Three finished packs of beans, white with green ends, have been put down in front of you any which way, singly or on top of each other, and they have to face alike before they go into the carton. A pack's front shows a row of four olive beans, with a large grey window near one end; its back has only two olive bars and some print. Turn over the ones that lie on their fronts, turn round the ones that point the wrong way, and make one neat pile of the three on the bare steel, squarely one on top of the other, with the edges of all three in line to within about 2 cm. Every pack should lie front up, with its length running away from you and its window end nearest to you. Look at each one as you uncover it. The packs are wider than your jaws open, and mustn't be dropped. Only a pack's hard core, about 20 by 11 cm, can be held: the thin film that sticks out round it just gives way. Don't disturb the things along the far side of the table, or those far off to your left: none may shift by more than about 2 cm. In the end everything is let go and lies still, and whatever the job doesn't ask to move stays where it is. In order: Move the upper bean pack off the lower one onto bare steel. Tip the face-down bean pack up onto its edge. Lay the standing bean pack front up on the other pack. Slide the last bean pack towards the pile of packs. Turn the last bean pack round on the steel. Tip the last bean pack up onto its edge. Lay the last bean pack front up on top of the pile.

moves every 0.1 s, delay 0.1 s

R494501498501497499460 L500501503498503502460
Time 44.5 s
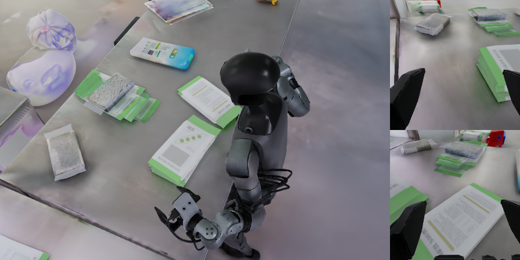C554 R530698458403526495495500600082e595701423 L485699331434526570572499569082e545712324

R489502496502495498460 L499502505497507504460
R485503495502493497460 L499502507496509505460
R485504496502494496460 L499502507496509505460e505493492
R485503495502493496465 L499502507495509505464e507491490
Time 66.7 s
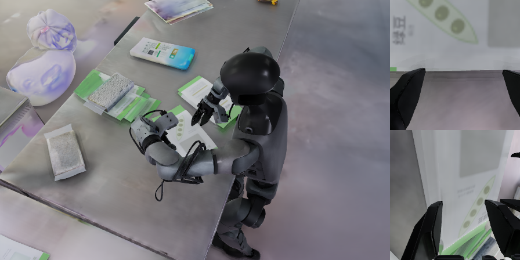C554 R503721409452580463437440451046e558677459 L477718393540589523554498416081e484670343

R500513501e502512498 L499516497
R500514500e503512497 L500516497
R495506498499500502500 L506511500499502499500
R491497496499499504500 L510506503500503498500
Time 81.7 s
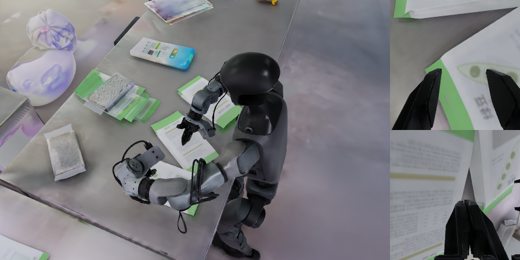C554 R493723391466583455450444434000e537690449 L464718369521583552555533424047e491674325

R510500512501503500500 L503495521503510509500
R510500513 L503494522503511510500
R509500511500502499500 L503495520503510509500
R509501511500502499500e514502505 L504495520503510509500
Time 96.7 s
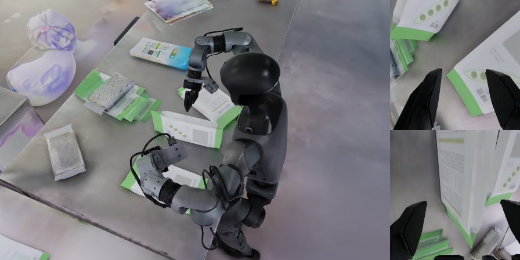C554 R498705421489589456480454413081e539659455 L476698361507581558540551424046e508661311

R498502493502499499500 L494503484503491494500
R499502494 L496503486502493494500
R499502494501500499500 L495502486502493494500
R498501494502500499500 L495502485502492494500
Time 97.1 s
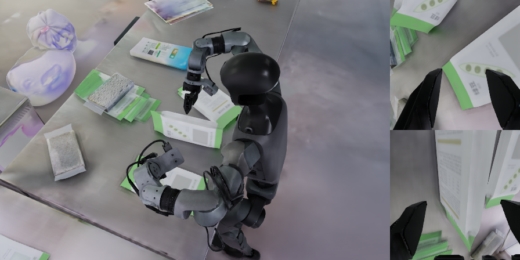C554 R498706419490590457480456412081e539658455 L474697357506580560548551428046e509661310

R498501494 L495503483502492494500
R499502494502500499500 L496503484502492495500
R499502494 L496503485502493495500
R499502494502500499500 L496503486502493495500
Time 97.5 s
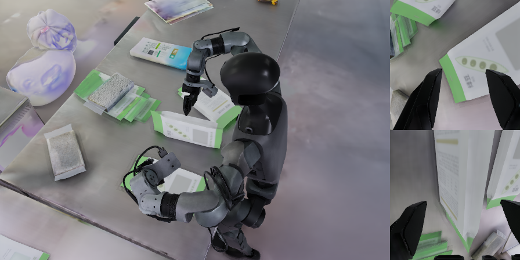C554 R497706417490591460479459411081e538658454 L473697352504578563555550434046e510661310

R499501495 L497503489502494496500
R499501496 L497503490502495496500
R499501496501499499500 L498503490501495496500
R499501496 L497503490501495496500
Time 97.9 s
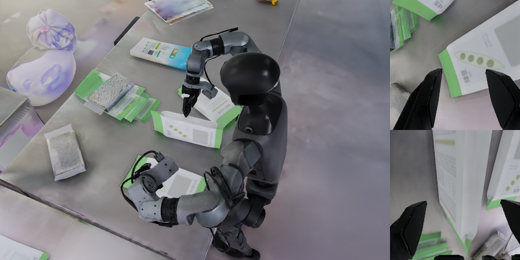C554 R497706416491592461479460411081e537658454 L471697349503576565560550438046e510661310

R499501496 L498504490501495496500
R499501496 L498503490501495496500
R499501496501500500500 L499504492501496496500
R499501496 L499503493501496496500
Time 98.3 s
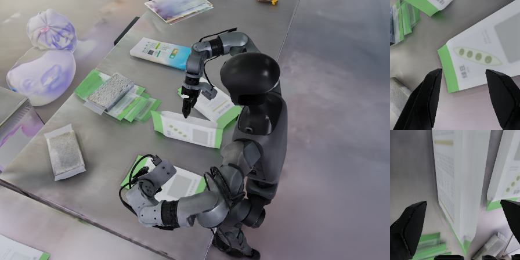C554 R497706416491592462479461410081e536658454 L471697347502575566563550440046e510661310

R499501497 L499504493500496497500
R499501497 L499504492500496497500
R499501497501499499500 L499504492500496497500
R499501496 L498503491501496497500
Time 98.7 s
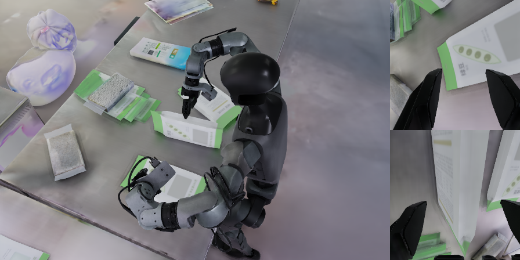C554 R497707415492593463479462410081e536658453 L470697345502575566565549442046e509661310

R499501497 L499503492501496496500
L498504492501496496500
R499500498501501500500 L499504492501496496500
R499501498 L499504492500496497500
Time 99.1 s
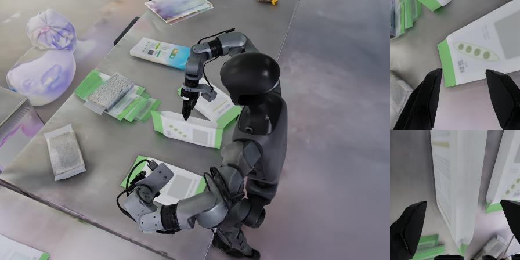C554 R497707414492593463479463410081e535658453 L469698343501574567568549445046e509661310

R500501498 L499503493500497497500
L500503495500497498500
L500503496500497498500
L501504497500498498500
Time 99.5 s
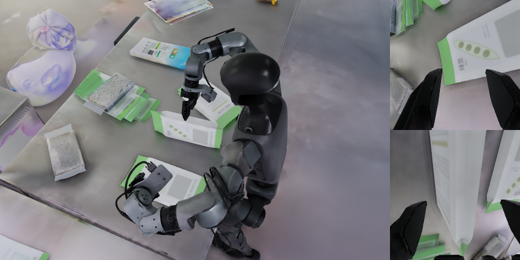C554 R497707414492593464479463410081e535657453 L469697342501573568569549446046e509662310

L501504497
L501504497
L501503498
L501502498
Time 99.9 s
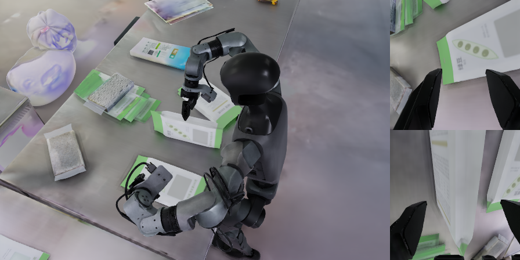C554 R497707414492593464479463410081e535657453 L469698342501574568570548447046e509662310

hold
hold
hold
R498511496
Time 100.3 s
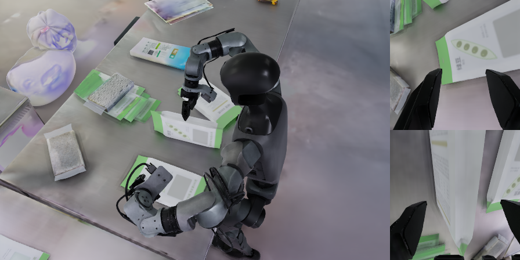C554 R497707414492593464479463410081e535658453 L469698342501573568570548447046e509662310

R498520493
R497524493
R497514496
R497511497
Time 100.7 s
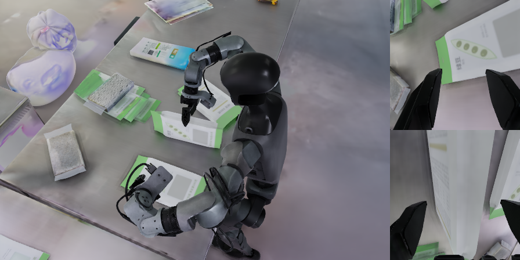C554 R496714411493593464478463410081e533661452 L469698342501574568570548447046e509662310

R497511497
R498512496
R498510497
R498508498
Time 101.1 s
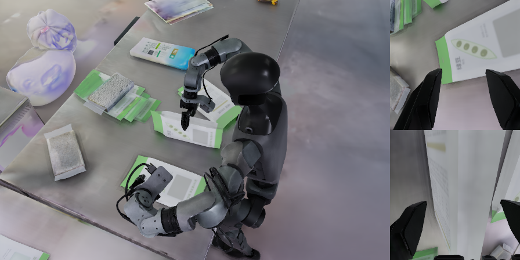C554 R496717410493593464478463410081e532663452 L469698342501574568570548447046e509662310

R499508498
R499507498
R499507498
R499506498
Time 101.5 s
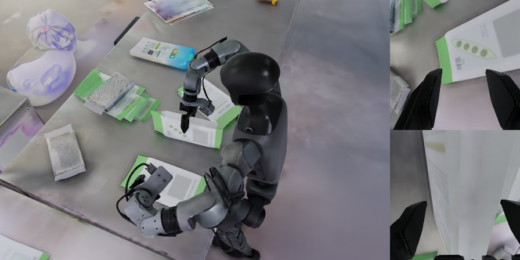C554 R496720409492593464478463410081e531664452 L469698342501574568570548447046e509662310

R499504499
R499502500
hold
hold
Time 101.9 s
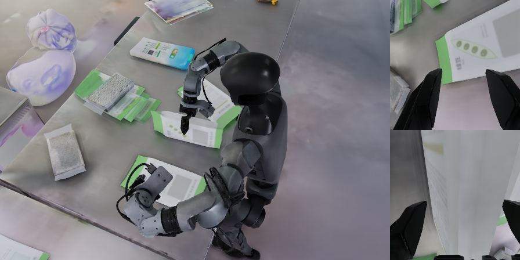C554 R495721409492593464479463410081e531665451 L469698342501574568570548447046e509662310

R500501501501499500460
R500501501500499500460
R500500500500500500460
R499499499499500501460
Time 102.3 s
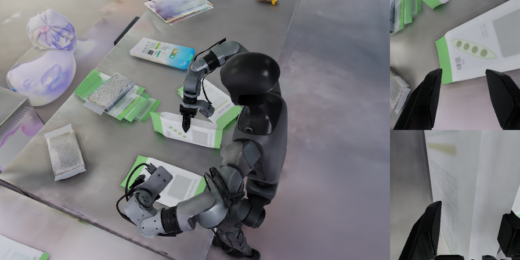C554 R496721409493593465479464409046e531665451 L469698342501574568570548447046e509662310

R499499499500500501460
R499499500500500500460
R499499500500500500460
hold
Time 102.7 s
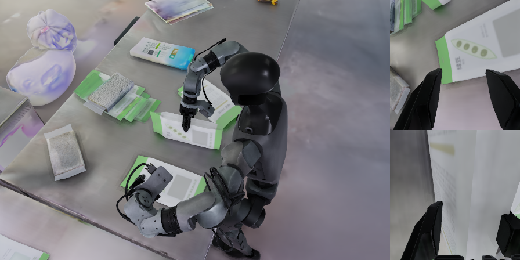C554 R496721409493593465479464409046e531665451 L469698342501574568570548447046e509662310

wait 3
R499482495497500501490
R497464491494501502490
R493461478489501503460
R490467467486501504467
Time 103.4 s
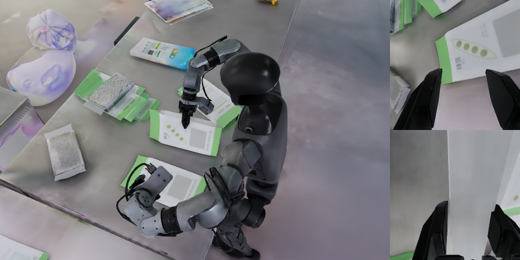C554 R494714407491591461479460411033e531663451 L469698342501574568570548447046e509662310

R490477469487502504467
R487483466486502505467
R485488462486502506490
R484491460485502506490
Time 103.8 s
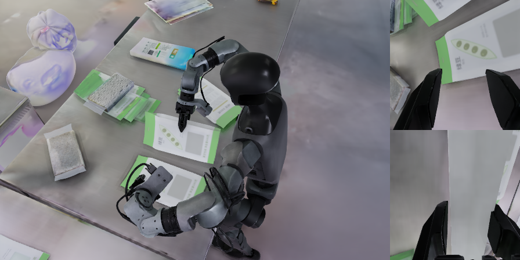C554 R491709394488584448479446418034e528664449 L469698342501574568570548447046e509662310

R482492463486503507490e488518490
R482492462486503507490e488520488
R481489462486502507490
R479487463486503508490
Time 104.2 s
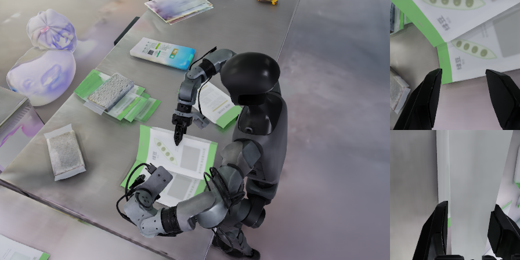C554 R487709380484575436481434428034e524670444 L469698342501574568570548447046e509662310

R479490464486504507490
R482491466486503507490
R486491478490502506490
R489498487493502505490
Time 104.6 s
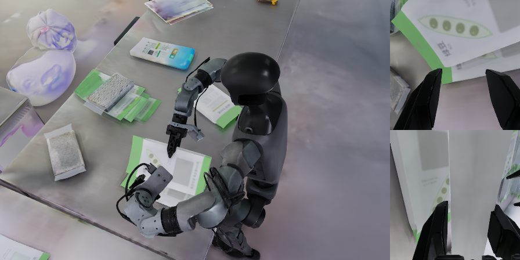C554 R482709368478565427482424438034e520675439 L469698342501574568570548447046e509662310

R491505490494502504490
R494508489494501503490
R495507491496500503490
R495502493497500503490
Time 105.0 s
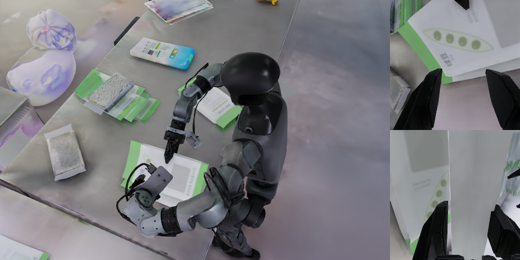C554 R480713365476561425482421441034e519678437 L469698342501574568570548447046e509662310

R497501495497500503490
R499501496497500502490e501508498
R499501497497499502490
R498499497498499502490
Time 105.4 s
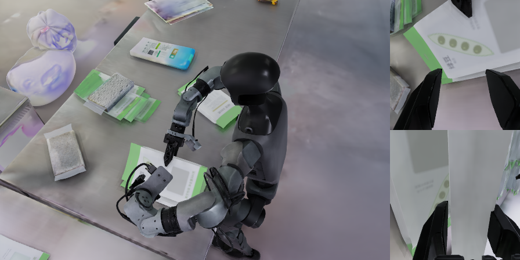C554 R480716365475560424482420443033e519680436 L469698342501574568570548447046e509662310

R499501498
R500502497
R501502498
R501501498
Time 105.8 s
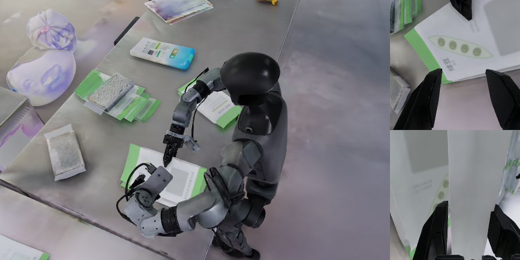C554 R479716364475559423483419444033e519681435 L469698342501574568570548447046e509662310

hold
hold
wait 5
R502502501500500500540
R503504504500500500540
